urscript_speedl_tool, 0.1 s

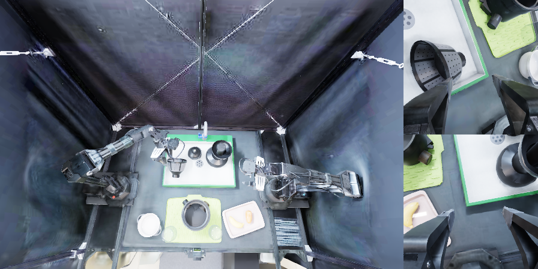R 237 882 206, -51 85 10, 17 -1 99, 62. L -158 943 297, 36 81 -46, -30 -37 -88, 50. Camera 1141, 2 90 44, 100 -3 0

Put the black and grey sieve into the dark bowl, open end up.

speedl(in_tool([-0.005, 0.002, -0.023, -0.02, 0.08, 0.06]), a=5) # right
rq_move(0) # right
speedl(in_tool([-0.076, -0.154, 0.024, -0.89, 0.04, -0.15]), a=5) # left
rq_move(94) # left
